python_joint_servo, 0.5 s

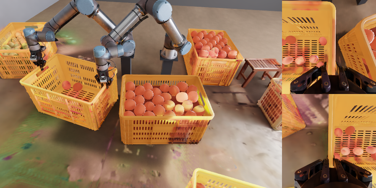R joints 14 -49 84 -128 -84 -60, 328 -855 301, 12 -3 -99, 27 96 1, 14. L joints 34 -51 87 -125 -90 -40, 489 -296 301, -1 0 -100, 28 96 0, 36. Camera 1460 4 1199, -72 -2 -70, -6 100 3
right.servo_j([0.242, -0.847, 1.465, -2.237, -1.470, -1.039])
right.gripper.move(0.014)
left.servo_j([0.587, -0.886, 1.511, -2.179, -1.575, -0.691])
left.gripper.move(0.036)

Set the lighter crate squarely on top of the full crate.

right.gripper.move(0.000)
left.servo_j([0.587, -0.889, 1.510, -2.178, -1.575, -0.692])
left.gripper.move(0.033)
